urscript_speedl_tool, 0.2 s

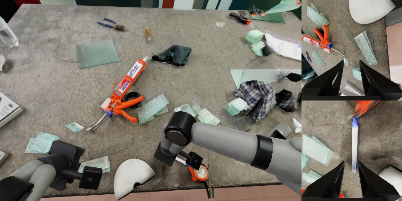R 92 588 153, 6 99 14, -47 15 -87, 36. L -185 477 102, 15 90 42, -26 44 -86, 42. Camera 606, 4 84 54, 100 -5 0

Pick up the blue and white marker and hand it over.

speedl(in_tool([-0.011, -0.001, -0.005, 0.01, -0.04, 0.02]), a=5) # right
rq_move(255) # right
speedl(in_tool([0.003, -0.004, -0.002, 0.03, 0.01, 0.02]), a=5) # left
rq_move(137) # left
